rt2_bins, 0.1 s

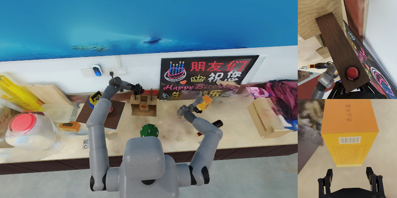R 578 -468 57, 39 -71 -58, -87 -49 0, 72. L 637 17 275, 17 -71 -69, 93 -11 35, 14. Camera -85 -13 1249, 55 -1 -83, -5 -100 -2

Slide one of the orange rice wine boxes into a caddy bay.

0 130 125 128 128 128 128 1 128 128 128 128 128 128 255
